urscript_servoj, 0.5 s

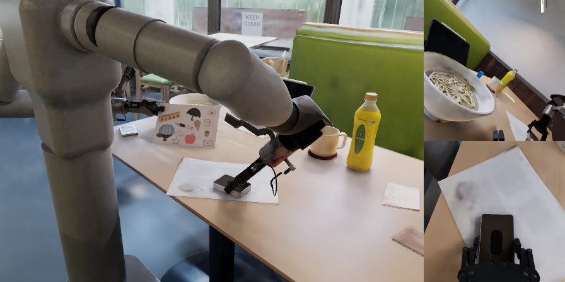R joints 49 77 -82 -87 28 -20 64, 291 -296 24, -13 63 -77, 98 21 0, 61. L joints 25 20 -9 -100 -46 24 -54, 356 162 96, 63 -78 -1, -57 -46 68, 2. Camera -290 -893 511, 58 70 -40, 77 -64 0
servoj([0.8576, 1.3518, -1.4334, -1.5206, 0.4881, -0.3555, 1.1099]) # right
rq_move(35) # right
servoj([0.4368, 0.3469, -0.1595, -1.7522, -0.8013, 0.4275, -0.9398]) # left
rq_move(249) # left

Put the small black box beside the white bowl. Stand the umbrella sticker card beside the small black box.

servoj([0.8947, 1.3799, -1.3968, -1.6387, 0.5930, -0.1996, 1.0734]) # right
rq_move(98) # right
servoj([0.4629, 0.3516, -0.2190, -1.9583, -0.8378, 0.5387, -0.8497]) # left
rq_move(255) # left
